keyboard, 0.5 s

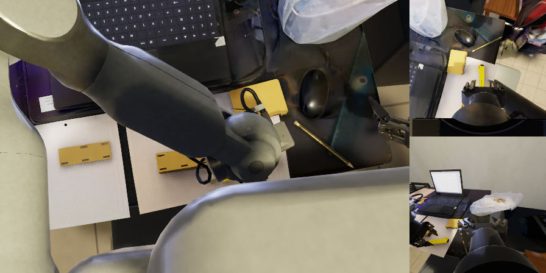R 318 880 227, -32 59 75, 93 3 37, 89. L 83 1035 116, 11 99 5, 43 0 -90, 49. Camera 1071, 0 99 17, 100 0 0

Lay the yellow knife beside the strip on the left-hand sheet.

L> d1 f17 s1 x1
